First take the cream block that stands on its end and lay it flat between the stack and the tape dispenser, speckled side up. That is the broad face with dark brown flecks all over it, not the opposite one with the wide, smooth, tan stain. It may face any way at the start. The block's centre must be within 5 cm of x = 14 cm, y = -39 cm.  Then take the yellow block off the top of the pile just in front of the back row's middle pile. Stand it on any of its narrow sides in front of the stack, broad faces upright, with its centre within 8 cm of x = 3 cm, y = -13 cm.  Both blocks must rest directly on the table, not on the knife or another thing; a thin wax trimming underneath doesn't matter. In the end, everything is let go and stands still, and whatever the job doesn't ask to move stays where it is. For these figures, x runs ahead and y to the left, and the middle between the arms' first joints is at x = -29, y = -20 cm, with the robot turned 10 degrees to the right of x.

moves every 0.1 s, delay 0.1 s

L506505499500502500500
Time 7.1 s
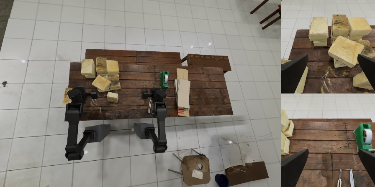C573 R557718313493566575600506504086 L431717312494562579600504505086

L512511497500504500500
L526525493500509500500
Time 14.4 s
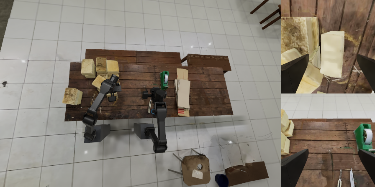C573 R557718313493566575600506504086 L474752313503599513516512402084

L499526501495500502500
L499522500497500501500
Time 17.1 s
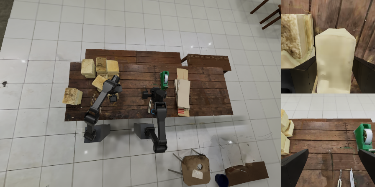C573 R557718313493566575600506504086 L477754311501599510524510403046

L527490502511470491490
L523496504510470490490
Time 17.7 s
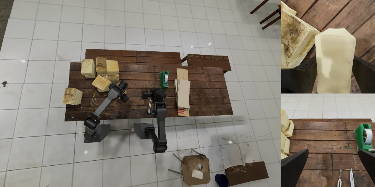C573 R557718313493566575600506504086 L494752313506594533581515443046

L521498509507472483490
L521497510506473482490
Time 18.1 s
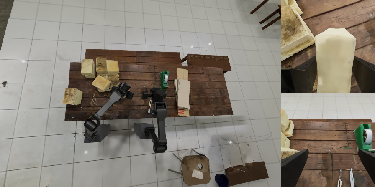C573 R557718313493566575600506504086 L502753317511589543597500475046

L518499512504474479490
L518499513503474479490
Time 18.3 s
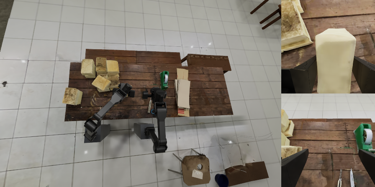C573 R557718313493566575600506504086 L506753319514587548599488493046

L517498513503474478490
L516499514502476477490
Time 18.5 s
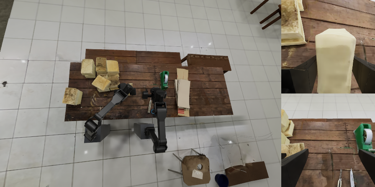C573 R557718313493566575600506504086 L510753322516583553596475511046

L516501514502477477490
L514501515502477476490
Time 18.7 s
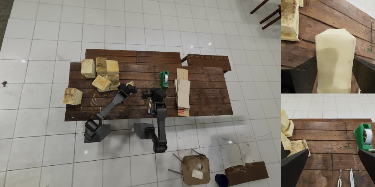C573 R557718313493566575600506504086 L513754324519580557588461526046

L514503514501477476490
L513504515500477475490
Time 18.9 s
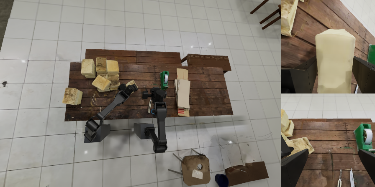C573 R557718313493566575600506504086 L516756327522576561576448539046

L512506515500478474490
L512513516501480474490
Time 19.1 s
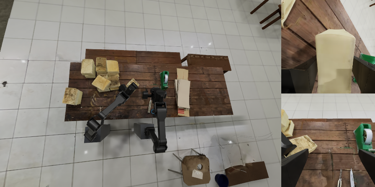C573 R557718313493566575600506504086 L519757330524573564559437550046

L511519517500481475490
L508521513500488484490
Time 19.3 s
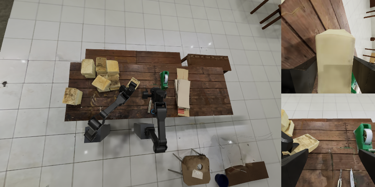C573 R557718313493566575600506504086 L521761334526568568539428557046

L505519508501494492490
L503513504501499497490
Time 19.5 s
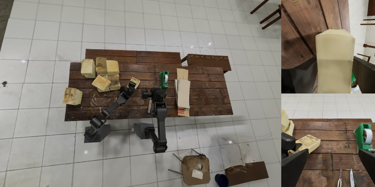C573 R557718313493566575600506504086 L522766336527566570528425560046

L502508503
L501504502
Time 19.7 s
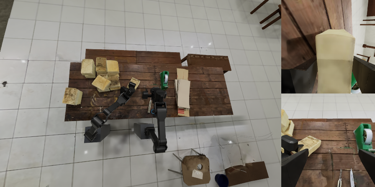C573 R557718313493566575600506504086 L523770336527566570527425560046

L501501501
L501499501
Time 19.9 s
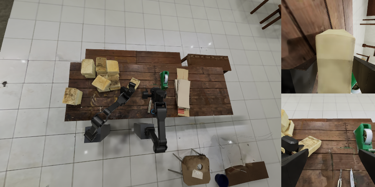C573 R557718313493566575600506504086 L523770336528566570527425560046

L501498501
L501498501
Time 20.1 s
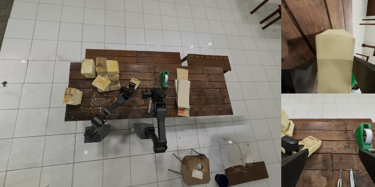C573 R557718313493566575600506504086 L523770336528565570526424560046

L501498501
L501498501
L501498501
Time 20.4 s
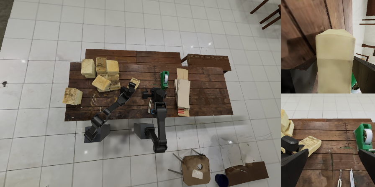C573 R557718313493566575600506504086 L523770337528565570526424560046

hold
hold
L500499501501499500540
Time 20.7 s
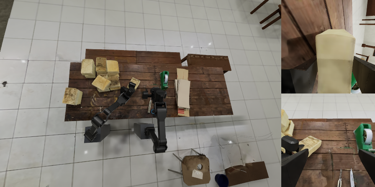C573 R557718313493566575600506504086 L523770337528565570526424560046

L500500501500499499540
L499505498500500500536
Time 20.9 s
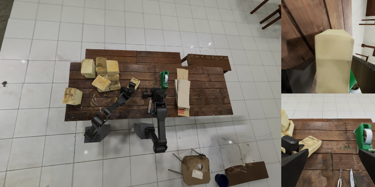C573 R557718313493566575600506504086 L523770337528565571526424559061

L498510494500500500514
L496514491
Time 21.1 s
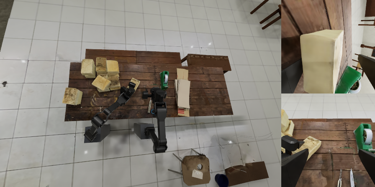C573 R557718313493566575600506504086 L523771337528564571525424559088

L495513489499500501500
L494512486
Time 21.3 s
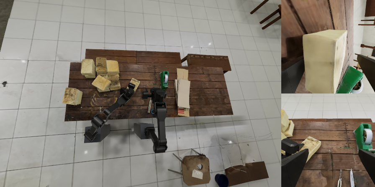C573 R557718313493566575600506504086 L522773335528564571526423559086

L493510485
R493503501500498500500 L493507484
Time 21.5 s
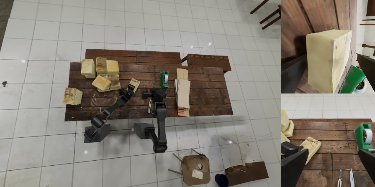C573 R557718313493566575600506504086 L521775332528565571527424560086

R486506501500495500500 L492504485
R469513503501488496500 L477496483500498500500
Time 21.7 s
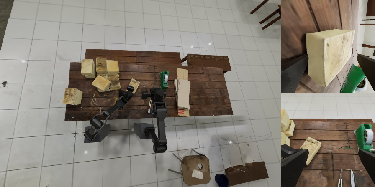C573 R554719313491566575600506507086 L520775328528564571526423559086

R457517505501482492500 L463489481500496500500
R453518505503478487500 L447485481499494501500
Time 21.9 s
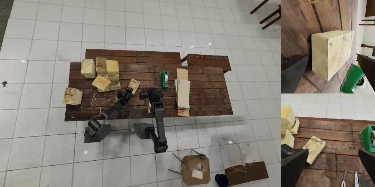C573 R548721313486565574599503515086 L515773325527564572525423559086

R457517504504477485500 L440482480499493501500
R458517503505477483500 L436481480498491500500
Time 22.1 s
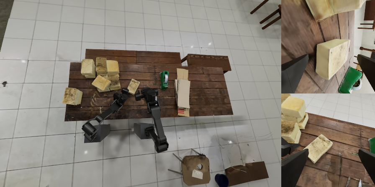C573 R540725314481565573595494531086 L504769322524564573522423560086

R459516503505477483500 L437481480497491500500
R459516502506477483500 L438480479496491499500
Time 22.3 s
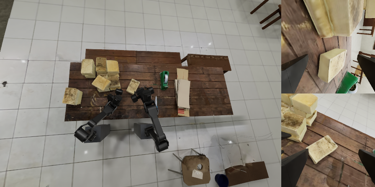C573 R532729314476565572587482546086 L491764318520565574518424562086

R460515502507478483500 L438479478495491498500
R459516502508478483500 L439479478495489497500
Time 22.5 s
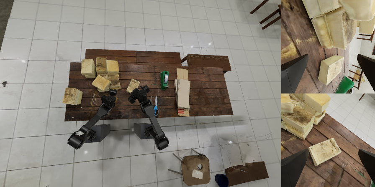C573 R524732315472565570576470558086 L479759314516566573513425565086

R459516502508479483500 L440478477495488497500
R459516501509479483500 L441478476495487497500
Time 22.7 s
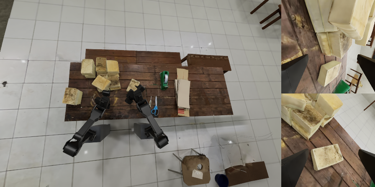C573 R517735315468565569562459567086 L467754310512568573506427568086

R458515500509479483500 L441478476496486497500
R457515500510479483500 L442477476496484496500
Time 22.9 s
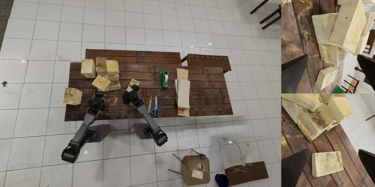C573 R509738315465564568546449572086 L454749306507570572498428570086

R457515500511479483500 L444476475496483496500
R456515500511480483500 L445475474497481496500
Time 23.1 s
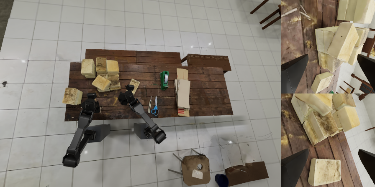C573 R501742316462564567528439574086 L442743301500571570488430570086

R456515500511480484500 L445476474497480496500
R456514500512480484500 L446477474498479496500
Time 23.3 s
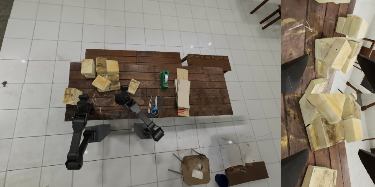C573 R492745316460563566510431572086 L431738296493572569477432569086

R456515500513481484500 L448476475499478497500
R452515500512482485500 L457480479499481498500
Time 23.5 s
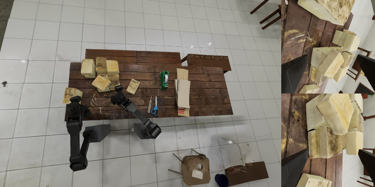C573 R484748316457563565492426566086 L420733291485573567465433565086

R450516500511483487500 L464483482499484499500
R454514502507487492500 L478491489499490499500
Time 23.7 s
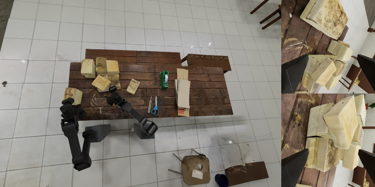C573 R474751317455562564476422558086 L411728287477573564456433560086

R460513504505491495500 L489497495499495499500
R476507505502496498500 L497501499
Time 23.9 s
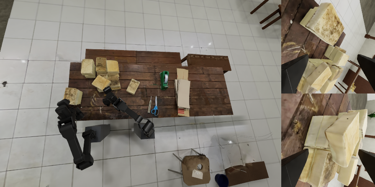C573 R465754317452561563467421552086 L407726285473573563452434557086

R488503504
R497501502 L500502500
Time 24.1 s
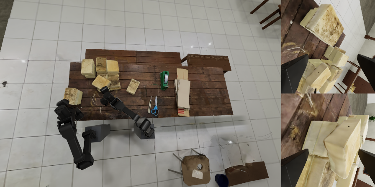C573 R461755318451561562465421550086 L407726285473573563451434557086

L499502500
L499502500
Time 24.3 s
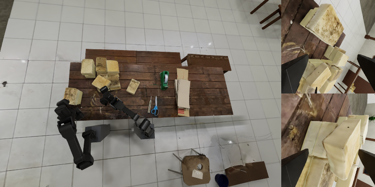C573 R461756319451561562465421550086 L407726284473573562451434557086

L500502500
hold
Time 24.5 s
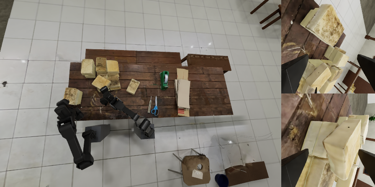C573 R461756319452561562465421550086 L407726284473574562451434557086

hold
hold
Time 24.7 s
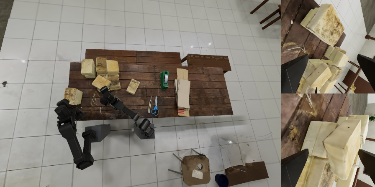C573 R461756319452561562465421550086 L407726285473574562451434557086

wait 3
R498500505
R496500510
R491503521
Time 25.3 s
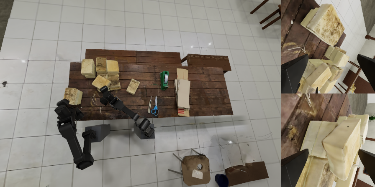C573 R460756321452561563466421551086 L407726285473574562451434557086

R488508529
R491512523
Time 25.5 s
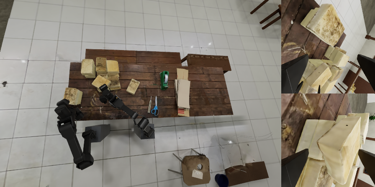C573 R458757324452561563465421551086 L407726285473574562451434557086

R495517511
R498516503
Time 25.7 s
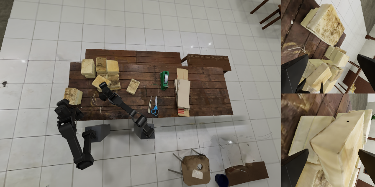C573 R457759329452561563466421551086 L407726285473574562451434557086

R500513501
R501510497
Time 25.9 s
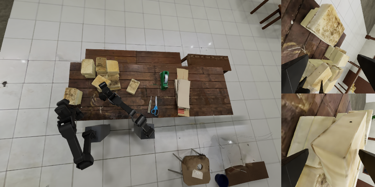C573 R456760329451560564467420550086 L407726285473574562451434557086

R502509493
R504508488
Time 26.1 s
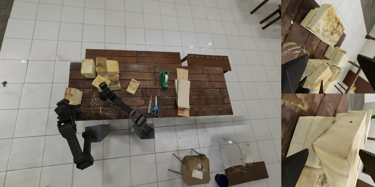C573 R456760329450559564468419549086 L407726285473574562451434557086

R505509484
R504509481
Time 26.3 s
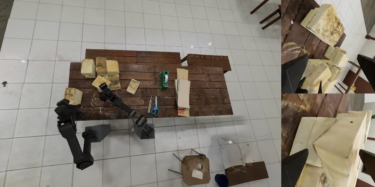C573 R457760327451559564467419549087 L407726285473574562451434557086

R504509481
R503508485
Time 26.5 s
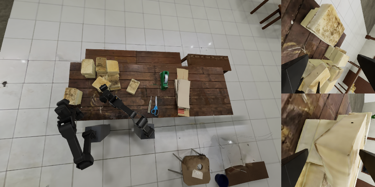C573 R458760324451558564467419549087 L407726285473574562451434557086

R502509489
R502502494
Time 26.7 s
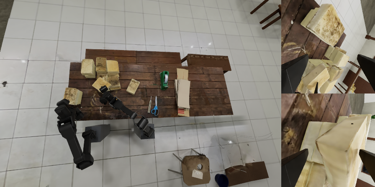C573 R458760321451558564467419548087 L407726285473574562451434557086

R502495497
R499493500507500505500
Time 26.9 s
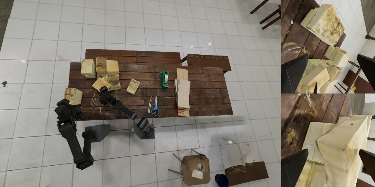C573 R459760320451560564466420549087 L407726285473574562451434557086

R496492502516500513500
R493494504523500519500
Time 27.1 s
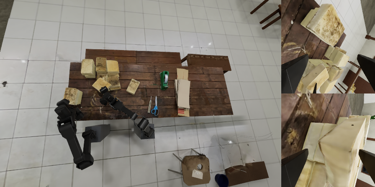C573 R458760320448554566470416545087 L407726285473574562451434557086

R492495505527500521500
R494498506524501519500
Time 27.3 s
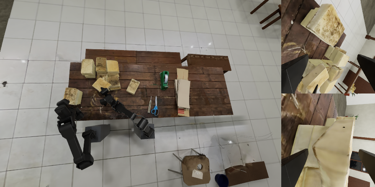C573 R456758322442534574482406530087 L407726285473574562451434557086

R495498504520501516500
R496496503512500511500
